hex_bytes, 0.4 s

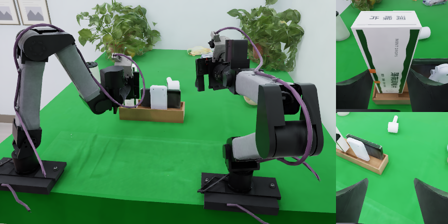R 134 370 873, -30 25 92, 95 -1 31, 86. L -154 448 1006, 12 2 99, 99 2 -12, 57. Camera 584, 0 49 87, 100 1 0

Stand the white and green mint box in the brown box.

80080080080080080000877B8048098008117EDD2A
